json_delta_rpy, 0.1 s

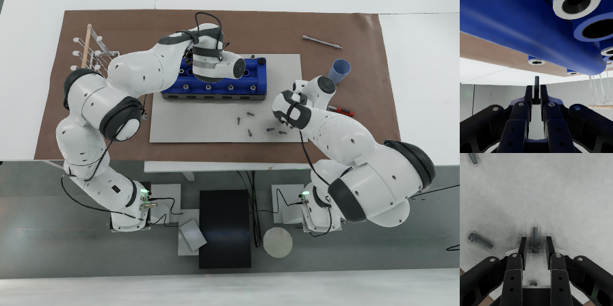R 323 -252 23, 9 24 -97, 73 -68 -10, 27. L 578 160 140, 59 63 -51, -73 69 1, 12. Camera -181 -22 1149, 29 0 -96, 0 -100 0

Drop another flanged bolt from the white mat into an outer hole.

{"right": {"grip": 0.31}, "left": {"position": {"x": -1.0, "y": 0.3, "z": 0.7}, "grip": 0.00}}
